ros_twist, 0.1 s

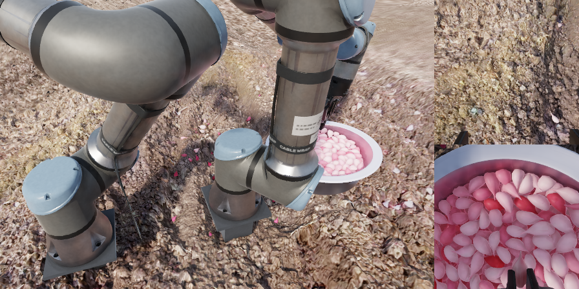R 120 -555 239, -7 21 -98, 53 -82 -21, 13. L 372 265 532, 47 -1 -88, 0 -100 1, 88. Camera -505 9 753, 75 -25 -61, -31 -95 0

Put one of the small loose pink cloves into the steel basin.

right_twist: {linear: {x: -0.064, y: 0.025, z: -0.062}, angular: {x: 0.17, y: 0.01, z: 0.00}}
right_gripper: {position: 0.000}
left_twist: {linear: {x: 0.000, y: 0.000, z: 0.000}, angular: {x: 0.00, y: 0.00, z: 0.00}}
left_gripper: {position: 0.088}
